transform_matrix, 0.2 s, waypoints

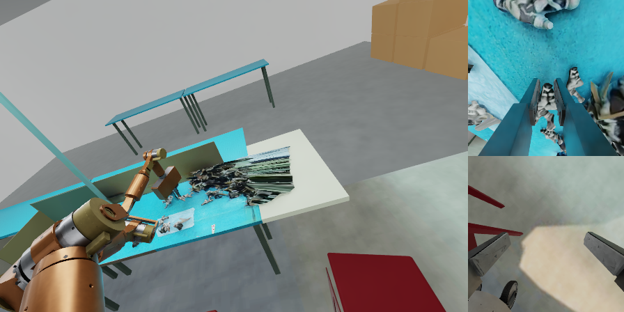R 574 -423 -230, 43 1 -90, 0 -100 -1, 84. L 533 935 46, 0 1 -100, 94 34 1, 14. Base. Head 43 41. Camera 286 28 698, 52 67 -54, 60 -73 -33
right matrix: 0.901 0.002 0.433 0.574 -0.005 -1.000 0.013 -0.423 0.433 -0.014 -0.901 -0.230; gripper: 0.084
left matrix: -0.340 0.941 0.003 0.533 0.941 0.340 0.008 0.935 0.006 0.006 -1.000 0.046; gripper: 0.014
base: 0.000 0.000 0.000
head: 0.751 0.721

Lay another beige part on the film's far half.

right matrix: 0.901 0.002 0.434 0.575 -0.004 -1.000 0.014 -0.423 0.434 -0.014 -0.901 -0.230
left matrix: -0.083 0.996 0.012 0.515 0.996 0.083 0.015 0.929 0.014 0.013 -1.000 0.073; gripper: 0.011
head: 0.749 0.721
